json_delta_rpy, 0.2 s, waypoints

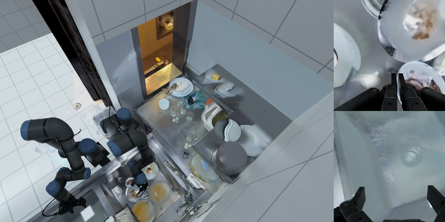R 263 -515 428, 45 -10 -89, -44 -89 -12, 88. L 358 -109 136, -29 -10 -95, -6 -99 12, 5. Camera 755 -151 1900, -33 39 -86, 75 66 1

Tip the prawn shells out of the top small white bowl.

{"right": {"position": {"x": -0.1, "y": 0.1, "z": -0.1}}, "left": {"position": {"x": -1.7, "y": -2.6, "z": -2.2}, "rotation": {"roll": 0.2, "pitch": 0.2, "yaw": -0.4}, "grip": 0.00}}
